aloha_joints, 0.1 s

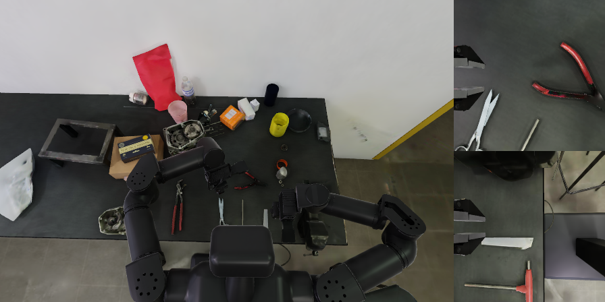R joints -86 -65 104 -136 19 -18 78, 258 -177 118, -3 1 -100, 0 100 1, 16. L joints -82 23 -89 -89 118 89 38, 381 82 86, -1 4 -100, -90 -44 -1, 27. Camera 61 30 1219, 41 1 -91, 2 -100 0
[-1.427, 0.409, -1.556, -1.546, 2.056, 1.553, 0.662, 0.26, -1.499, -1.143, 1.821, -2.366, 0.325, -0.308, 1.354, 0.15]

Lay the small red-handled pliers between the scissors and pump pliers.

[-1.573, 0.229, -1.756, -1.666, 1.364, 1.396, -0.088, 0.25, -1.523, -1.216, 1.815, -2.343, 0.315, -0.395, 1.345, 0.16]
